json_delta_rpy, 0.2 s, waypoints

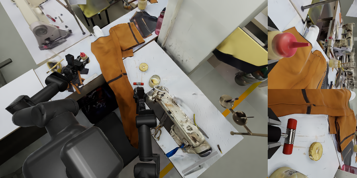R 404 193 68, 42 70 -58, 86 -51 0, 33. L 216 646 112, 80 47 -38, 50 -86 0, 46. Camera 213 -2 1038, 16 22 -96, 80 -60 0

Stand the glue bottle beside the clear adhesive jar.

{"right": {"position": {"x": -2.0, "y": 2.4, "z": 0.7}, "rotation": {"roll": 0.0, "pitch": -0.1, "yaw": 0.3}, "grip": 0.00}, "left": {"rotation": {"roll": 0.1, "pitch": 0.0, "yaw": 0.0}, "grip": 0.00}}
